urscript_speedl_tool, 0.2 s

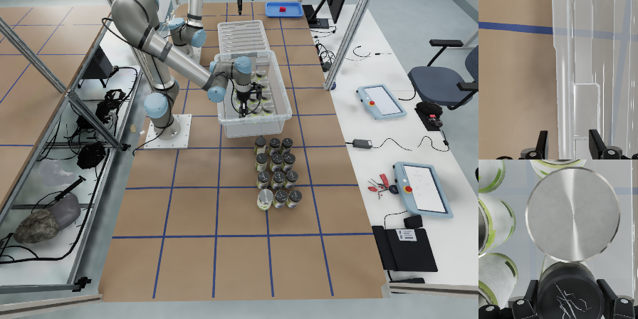R 11 905 837, 0 100 0, 0 0 -100, 59. L -10 900 1934, 0 100 -1, 10 -1 -99, 44. Camera 997, -1 87 50, 100 2 0

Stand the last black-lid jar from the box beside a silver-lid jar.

speedl(in_tool([-0.001, 0.000, -0.042, 0.00, 0.00, 0.00]), a=5) # right
rq_move(202) # right
speedl(in_tool([0.000, 0.000, 0.000, 0.00, 0.00, 0.00]), a=5) # left
rq_move(126) # left
